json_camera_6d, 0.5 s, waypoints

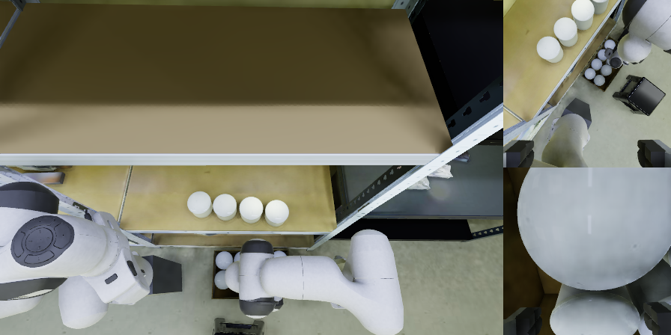R 104 574 1361, 49 35 80, -5 -91 42, 78. L -279 208 615, 1 39 92, 58 75 -33, 78. Camera 1092, 1 -41 -91
{"right": {"position": [0.104, 0.574, 1.361], "rotation": [-0.873, 0.240, 0.424, -0.045, -0.907, 0.419], "gripper": 0.078}, "left": {"position": [-0.279, 0.208, 0.615], "rotation": [0.817, -0.534, 0.218, 0.576, 0.749, -0.326], "gripper": 0.078}}

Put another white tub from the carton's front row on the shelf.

{"right": {"position": [0.110, 0.584, 1.384], "rotation": [-0.867, 0.260, 0.424, -0.076, -0.911, 0.404], "gripper": 0.078}, "left": {"position": [-0.279, 0.207, 0.615], "rotation": [0.816, -0.537, 0.217, 0.578, 0.747, -0.328], "gripper": 0.078}}
